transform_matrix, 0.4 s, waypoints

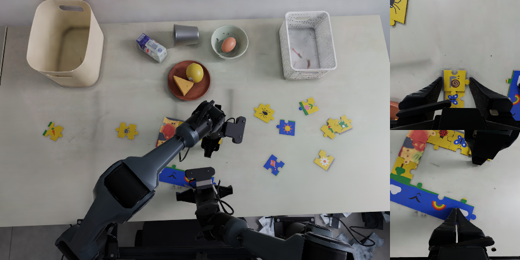R 156 -20 16, 39 6 -92, 11 -99 -2, 0. L 310 -63 17, -3 -14 -99, -97 23 0, 63. Camera 156 7 834, 21 -1 -98, -1 -100 0
right matrix: 0.916 0.106 0.387 0.156 0.092 -0.994 0.056 -0.020 0.390 -0.015 -0.921 0.016; gripper: 0.000
left matrix: -0.229 -0.973 -0.029 0.310 -0.963 0.231 -0.137 -0.063 0.140 -0.004 -0.990 0.017; gripper: 0.063

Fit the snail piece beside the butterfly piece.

right matrix: 0.921 0.097 0.377 0.156 0.090 -0.995 0.035 -0.022 0.378 0.002 -0.926 0.011
left matrix: -0.231 -0.972 -0.031 0.308 -0.964 0.233 -0.127 -0.064 0.131 0.000 -0.991 0.012; gripper: 0.061
